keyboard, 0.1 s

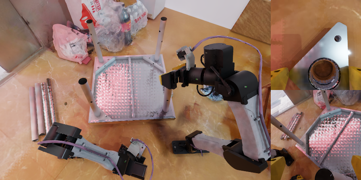R 131 466 353, -72 51 47, 68 35 65, 94. L -6 860 123, 25 87 43, 87 -1 -49, 82. Camera 900, 0 86 51, 100 0 0

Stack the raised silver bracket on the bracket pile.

L> x35
